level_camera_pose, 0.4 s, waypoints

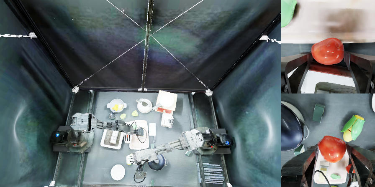R 26 1145 87, 3 100 -1, -100 3 -6, 47. L -73 1243 267, -9 99 5, 3 5 -100, 50. Camera 1259, 3 89 45, 100 -3 0
R506786272503600499400503494047 L482811317491599505503505400050

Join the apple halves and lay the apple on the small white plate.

R506786272503600499400503494040 L485806316491599505503505400043
